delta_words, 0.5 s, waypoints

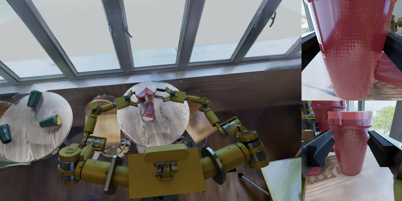R 20 1216 703, -97 5 24, 24 -1 97, 53. L -87 1212 683, 93 -2 36, 36 2 -93, 78. Camera 1318, -2 89 46, 100 2 0

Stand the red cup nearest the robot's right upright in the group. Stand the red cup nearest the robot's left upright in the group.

R down 2 away 1 tipaway 0 close 1 L left 6 down 14 near 22 cw 3 tipright 2 close 10
